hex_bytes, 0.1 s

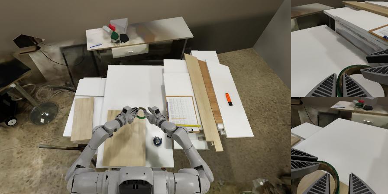R 34 1174 659, -43 54 72, 86 0 51, 34. L -40 1179 666, 48 51 71, 83 -1 -56, 10. Camera 1351, 2 83 55, 100 -2 0

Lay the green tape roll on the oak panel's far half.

82880A7C0800800800B267F37F27FF80D7FB803FFF
